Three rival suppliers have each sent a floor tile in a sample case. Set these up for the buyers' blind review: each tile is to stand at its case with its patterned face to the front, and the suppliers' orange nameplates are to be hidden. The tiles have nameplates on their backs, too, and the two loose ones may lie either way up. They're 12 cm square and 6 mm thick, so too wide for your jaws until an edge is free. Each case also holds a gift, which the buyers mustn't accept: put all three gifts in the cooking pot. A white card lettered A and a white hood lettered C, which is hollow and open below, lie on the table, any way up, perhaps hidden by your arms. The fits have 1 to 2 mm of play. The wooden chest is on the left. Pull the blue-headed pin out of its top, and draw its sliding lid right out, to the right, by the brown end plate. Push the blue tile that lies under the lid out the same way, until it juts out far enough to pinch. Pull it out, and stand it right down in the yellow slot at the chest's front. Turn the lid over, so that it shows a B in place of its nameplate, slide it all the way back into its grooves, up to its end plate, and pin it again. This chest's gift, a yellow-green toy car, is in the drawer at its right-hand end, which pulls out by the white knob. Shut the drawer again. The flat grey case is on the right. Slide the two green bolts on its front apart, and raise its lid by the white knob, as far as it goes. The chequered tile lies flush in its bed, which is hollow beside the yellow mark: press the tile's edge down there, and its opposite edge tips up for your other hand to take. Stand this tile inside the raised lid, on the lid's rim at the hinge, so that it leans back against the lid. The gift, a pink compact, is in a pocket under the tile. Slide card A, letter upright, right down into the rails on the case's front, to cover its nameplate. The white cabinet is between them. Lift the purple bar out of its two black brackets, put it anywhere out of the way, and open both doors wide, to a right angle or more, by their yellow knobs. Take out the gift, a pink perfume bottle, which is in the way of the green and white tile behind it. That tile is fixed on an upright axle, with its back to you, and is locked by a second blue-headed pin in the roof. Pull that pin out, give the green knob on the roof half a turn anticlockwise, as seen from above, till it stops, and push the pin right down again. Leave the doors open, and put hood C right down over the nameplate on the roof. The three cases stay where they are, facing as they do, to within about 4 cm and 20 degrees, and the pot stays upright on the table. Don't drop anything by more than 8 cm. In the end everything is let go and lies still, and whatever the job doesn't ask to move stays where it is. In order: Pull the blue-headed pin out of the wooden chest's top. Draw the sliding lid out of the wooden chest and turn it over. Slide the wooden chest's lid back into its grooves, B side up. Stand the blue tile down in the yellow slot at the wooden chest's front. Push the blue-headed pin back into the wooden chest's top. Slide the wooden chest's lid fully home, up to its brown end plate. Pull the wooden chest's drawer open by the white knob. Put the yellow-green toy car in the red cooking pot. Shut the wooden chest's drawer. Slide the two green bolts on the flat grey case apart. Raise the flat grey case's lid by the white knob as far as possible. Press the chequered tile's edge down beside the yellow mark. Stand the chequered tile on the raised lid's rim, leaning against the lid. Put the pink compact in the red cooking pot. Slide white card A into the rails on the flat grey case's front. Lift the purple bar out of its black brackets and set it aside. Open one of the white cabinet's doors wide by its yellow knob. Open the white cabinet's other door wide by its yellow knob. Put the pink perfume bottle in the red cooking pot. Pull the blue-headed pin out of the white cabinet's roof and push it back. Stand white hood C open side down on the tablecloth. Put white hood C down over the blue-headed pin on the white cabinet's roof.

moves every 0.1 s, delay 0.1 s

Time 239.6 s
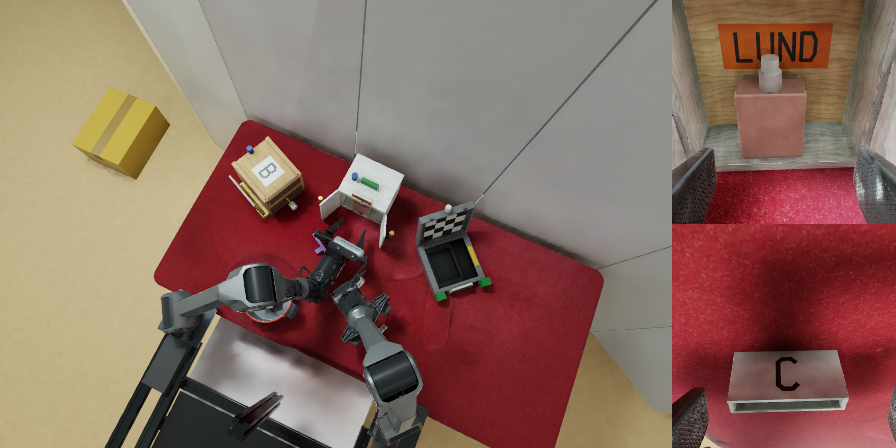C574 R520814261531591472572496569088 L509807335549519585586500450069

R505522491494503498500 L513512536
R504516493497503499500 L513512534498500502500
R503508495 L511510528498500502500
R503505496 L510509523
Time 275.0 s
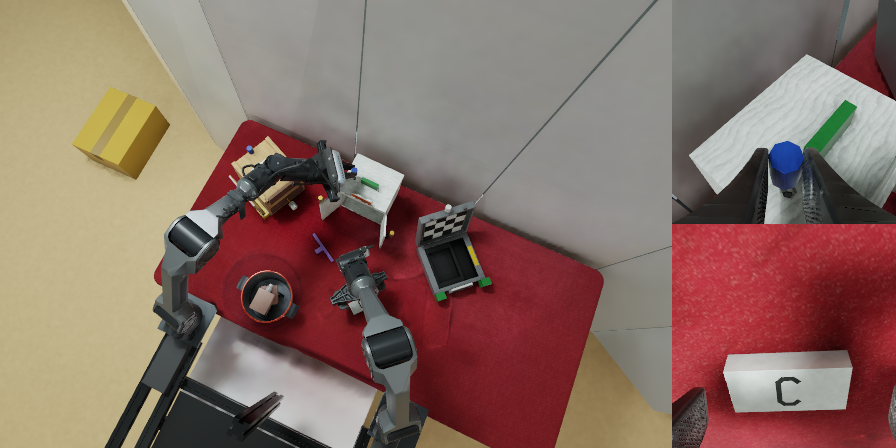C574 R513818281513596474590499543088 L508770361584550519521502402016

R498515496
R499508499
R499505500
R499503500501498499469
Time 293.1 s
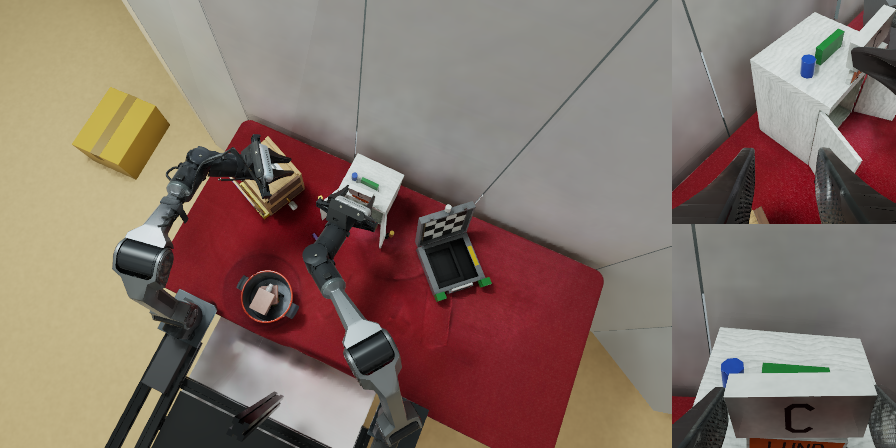C574 R512769345548532582588487453068 L467758359585550519521501402029

R499506501
R499502501
R499501501
R500502501
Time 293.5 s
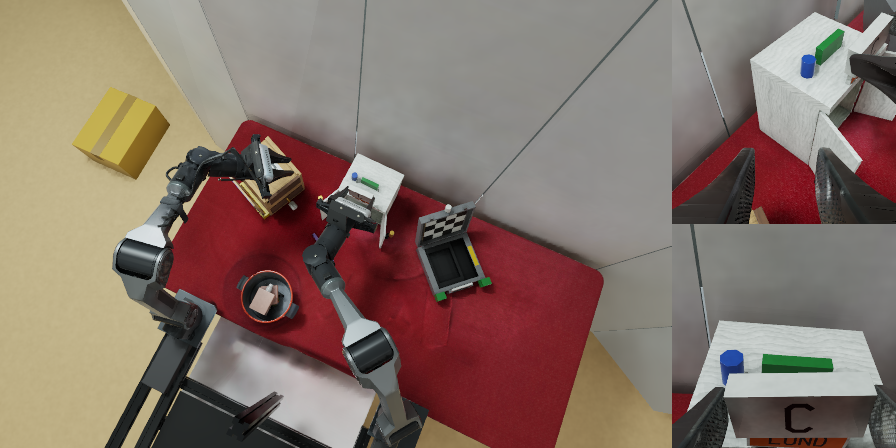C574 R512770345548532582588488453068 L467758359585550519521501402029

R502502500
R503503499501499500490
R505505498502499502490
R504507498503500505490
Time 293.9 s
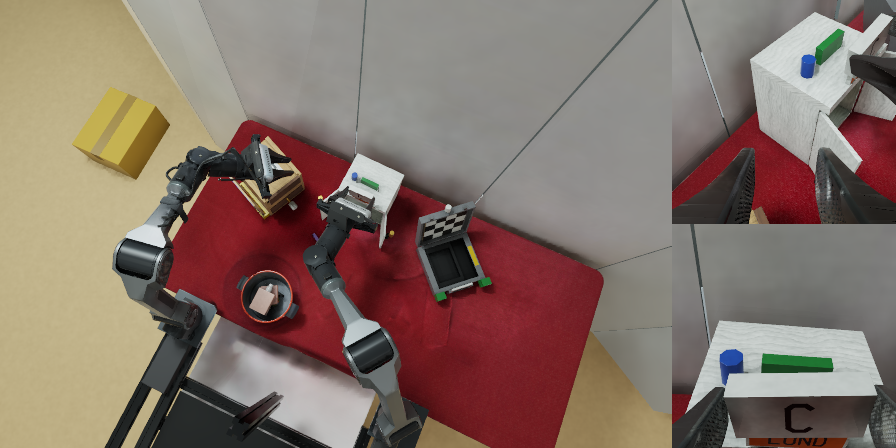C574 R512771345548532582588488453068 L467758359585550519521501402029

R503506499504500507490
R503505499505500507490
R502505500504500506490
R501504500504500505490
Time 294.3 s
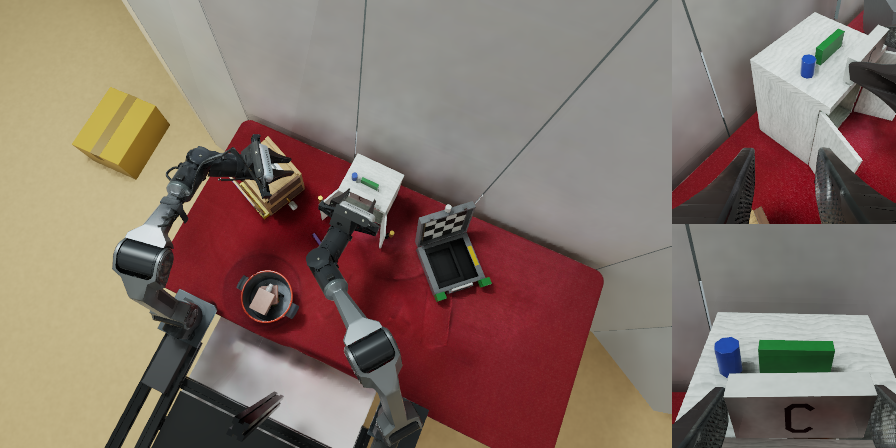C574 R513775344546532583588496453068 L467758359585550519521501402029

R501501500502500503490
hold
hold
hold
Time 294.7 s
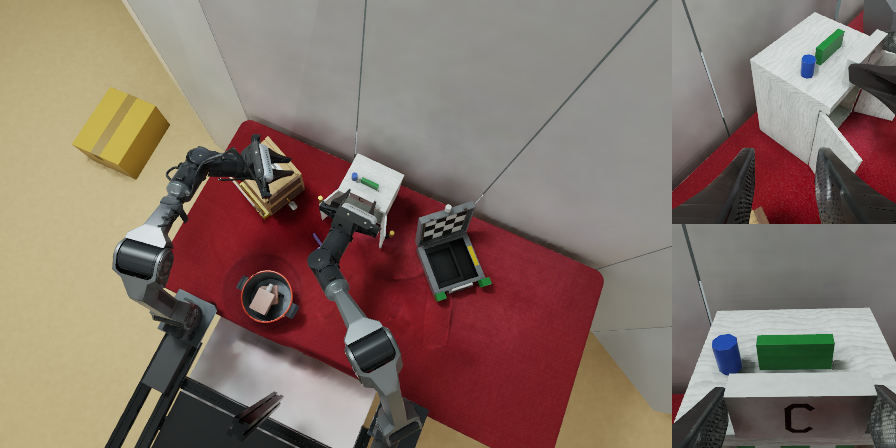C574 R513776344545532584588500453068 L467758359585550519521501402029

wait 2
R500498500
R500497500
R500498500
R500498500
R500498500
R500497500
R500497500
R500499500
R500500500
R500501500
R500502501
R500502501
hold
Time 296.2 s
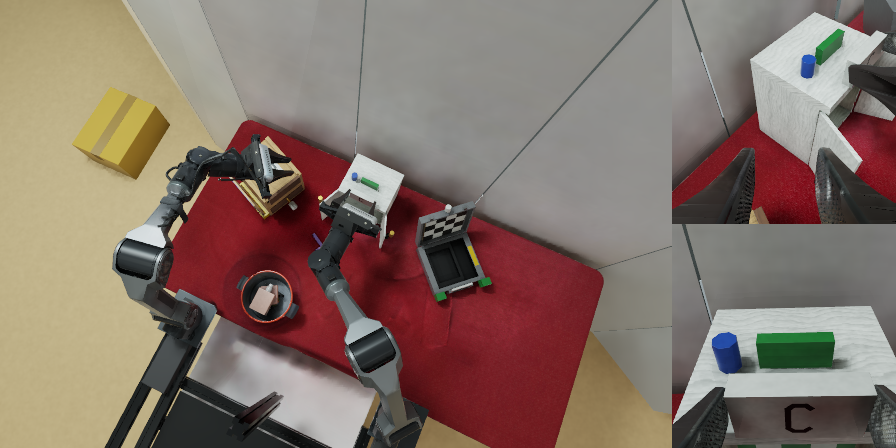C574 R513776344544532584588500453068 L467757359585550519521501402029

hold
hold
R500502500500500499518
R500502500500500499518
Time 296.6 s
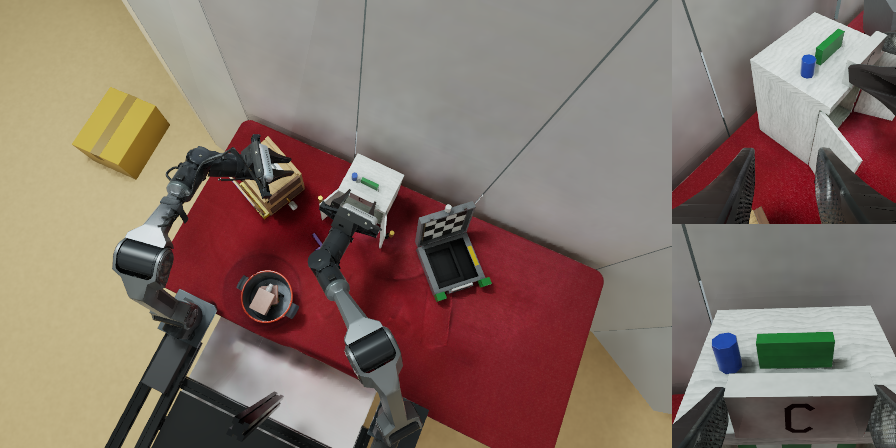C574 R513776344544532584588501453070 L467757359585550519521501402029

R500501500500500500511
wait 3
R498500497
R496498493
R491493483
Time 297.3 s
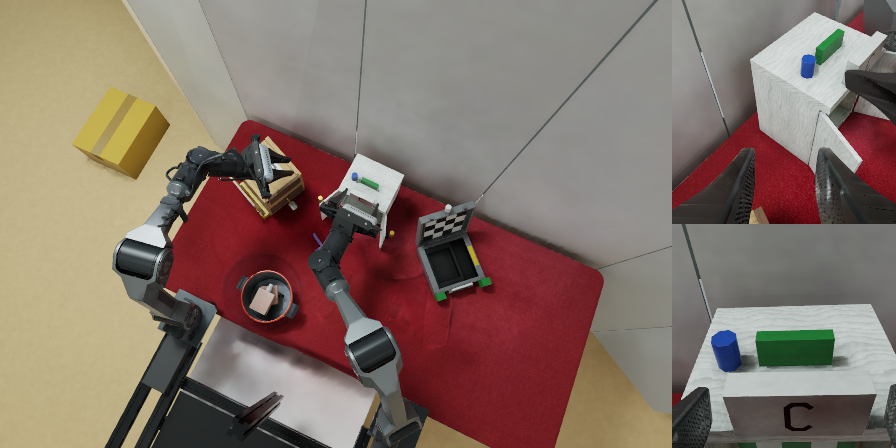C574 R513777344544532584588501453084 L467757359585550519521501402029

R486486476
R489484480
R492484481
R495485482
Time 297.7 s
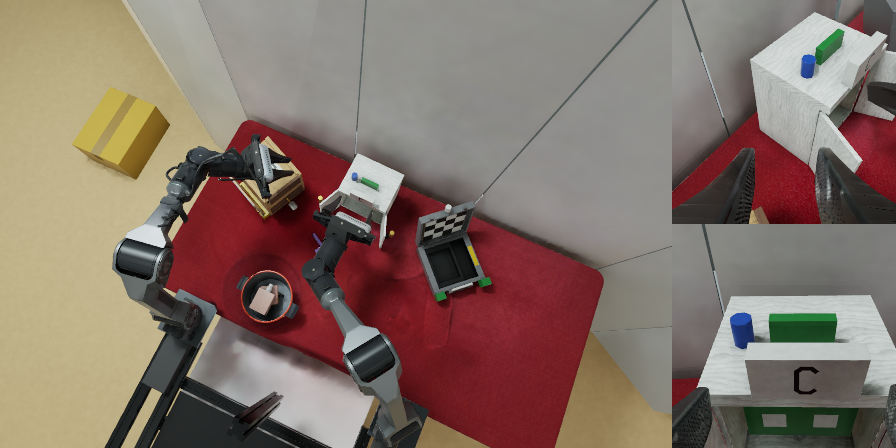C574 R508775338543532584589500455084 L467757359585550519521501402029

R495486481
R495487484
R496488486
R498491489
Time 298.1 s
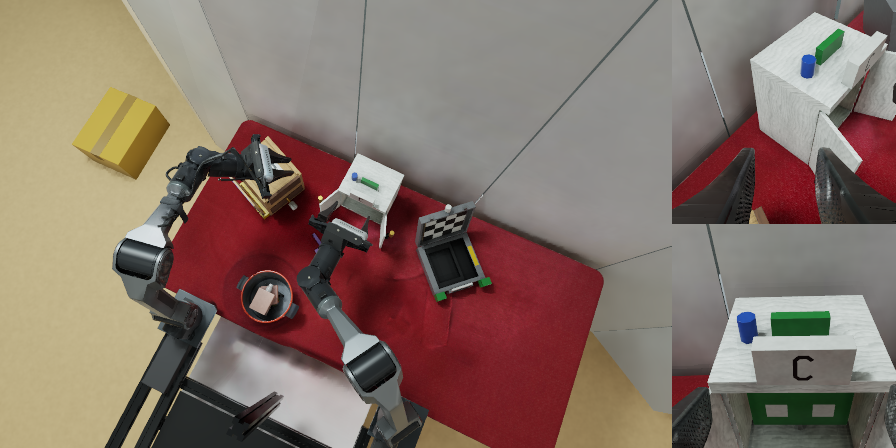C574 R506771333543532584589501454084 L467757359585550519521501402029

R499492490
R499492491
R499491490
R499491490
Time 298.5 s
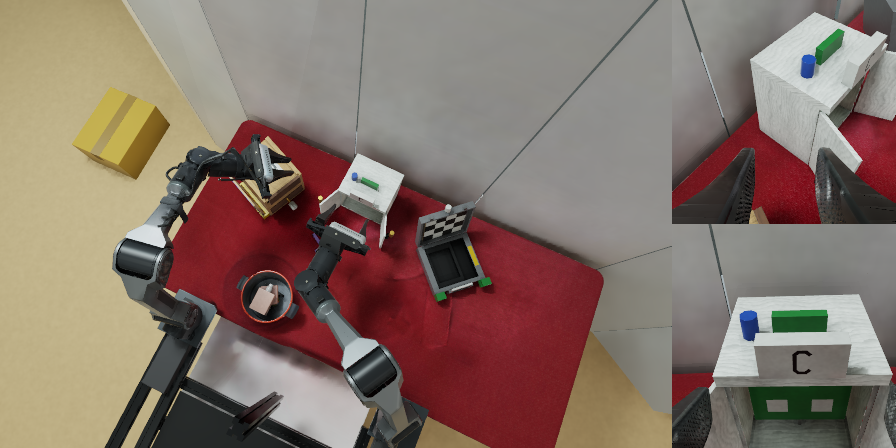C574 R505770331543532584589501454084 L467757359585550519521501402029

R499492491
R500493494
R501495495
R502495496
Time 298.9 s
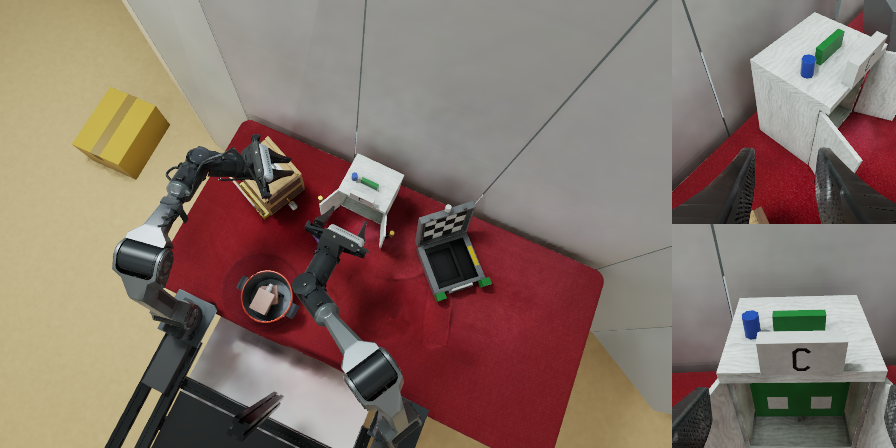C574 R504769330543532584589501454084 L467757359585550519521501402029

R502495497
R502495497
R502495497
R502495497
R502495497
R502495497
R501496497
R500498498
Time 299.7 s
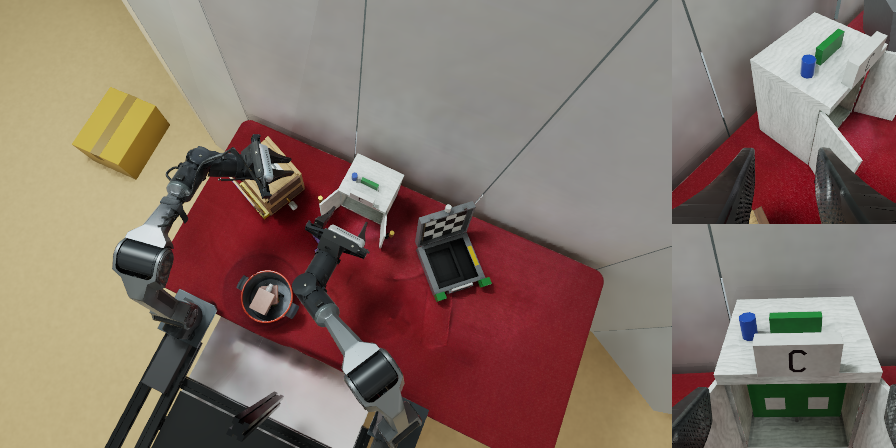C574 R505768329544532584588501453084 L467757359585550519521501402029

hold
hold
hold
hold
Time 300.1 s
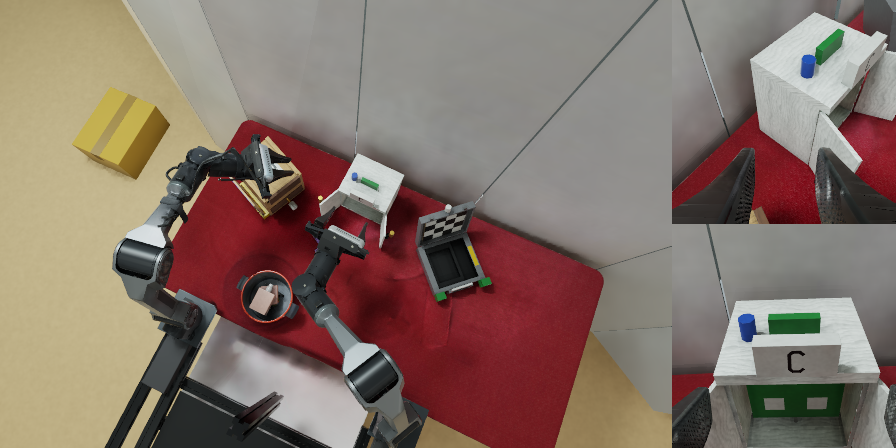C574 R505768329544531584588501453084 L467757359585550519521501402029

hold
hold
hold
hold
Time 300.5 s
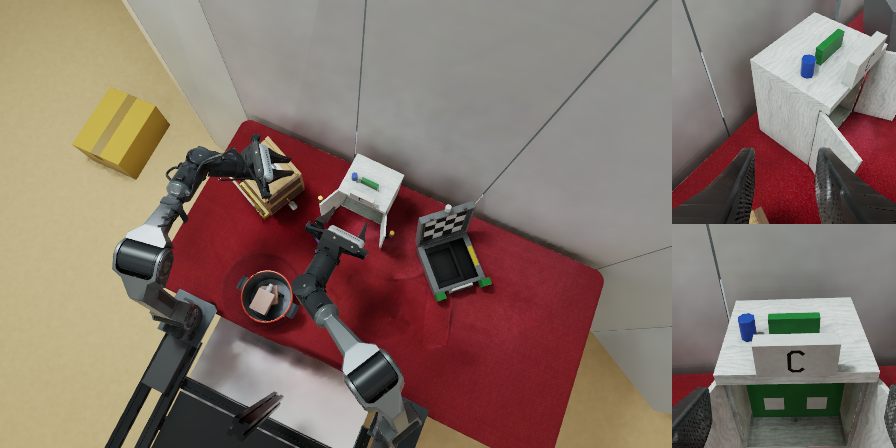C574 R504768329544532584588501453084 L467757359585550519521501402029

hold
hold
hold
hold
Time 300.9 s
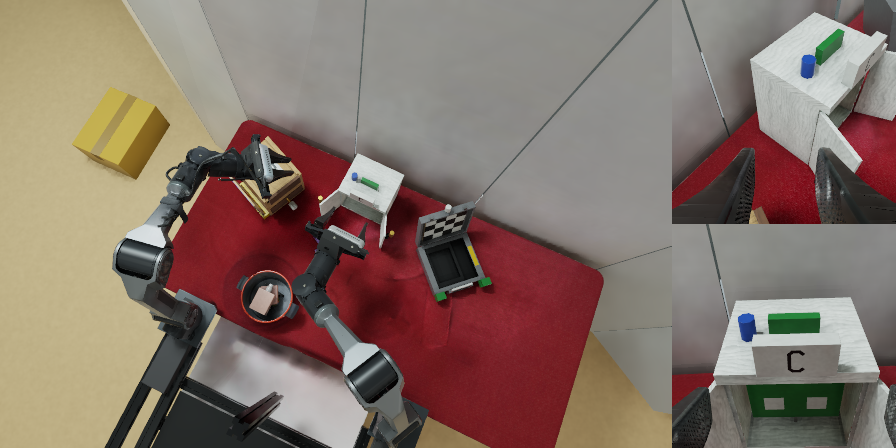C574 R504768329544532584588501453084 L467757359585550519521501402029

hold
hold
hold
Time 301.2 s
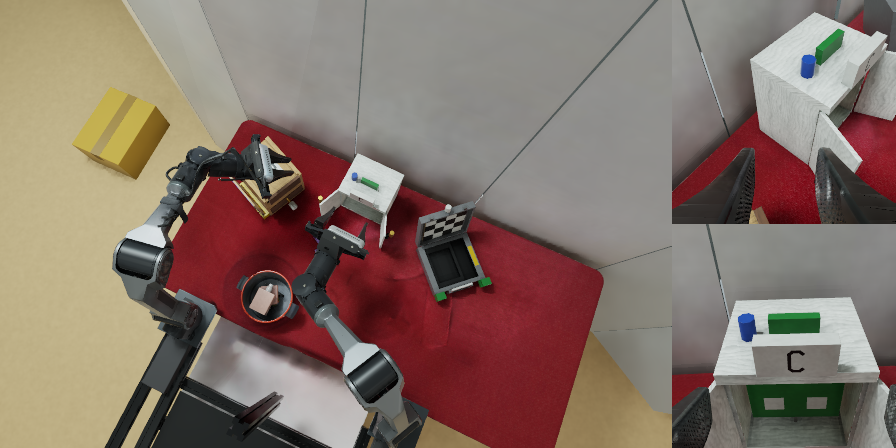C574 R504768329544532584588501453084 L467757359585550519521501402029

hold
hold
hold
hold
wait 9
done
